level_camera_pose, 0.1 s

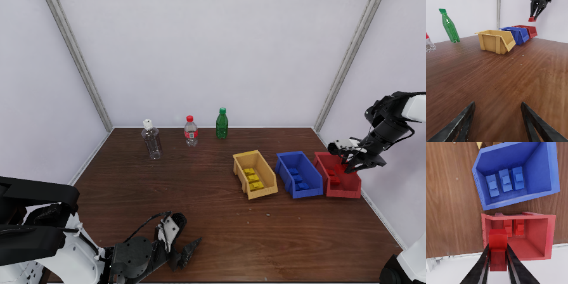R 450 447 409, -25 97 4, 9 -1 100, 25. L -66 535 239, 70 30 65, 68 0 -73, 72. Camera 575, 0 63 77, 100 0 0
R612612352475597504509499600025 L484634310570530565568500427072

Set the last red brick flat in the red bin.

R613612351472596501507501600000
